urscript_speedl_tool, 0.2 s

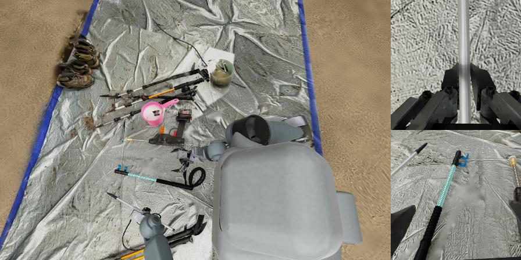R -135 1095 248, -81 58 -4, -6 -1 100, 101. L -314 1267 -12, -38 91 19, 45 1 89, 13. Camera 1329, 0 93 37, 100 0 0

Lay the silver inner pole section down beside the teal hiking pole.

speedl(in_tool([0.000, 0.000, 0.000, 0.00, 0.00, 0.00]), a=5) # right
rq_move(0) # right
speedl(in_tool([0.002, 0.014, 0.002, -0.01, 0.00, -0.01]), a=5) # left
rq_move(255) # left
